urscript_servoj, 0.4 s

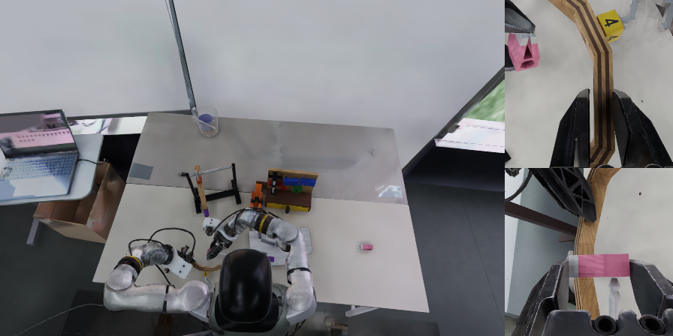R joints -87 -10 80 31 85 47 44, 178 136 93, -52 60 -61, 76 1 -65, 42. L joints -97 108 -133 -11 -3 -46 -29, 146 201 76, 4 -54 -84, -83 45 -33, 14. Camera -90 -17 1136, 51 2 -86, 4 -100 0
servoj([-1.5099, -0.1820, 1.4007, 0.5331, 1.4910, 0.8205, 0.7594]) # right
rq_move(122) # right
servoj([-1.6951, 1.8937, -2.3143, -0.1844, -0.0513, -0.7996, -0.5127]) # left
rq_move(211) # left

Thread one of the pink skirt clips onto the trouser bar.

servoj([-1.4851, -0.2623, 1.4012, 0.4358, 1.4931, 0.8168, 0.7422]) # right
rq_move(255) # right
rq_move(255) # left
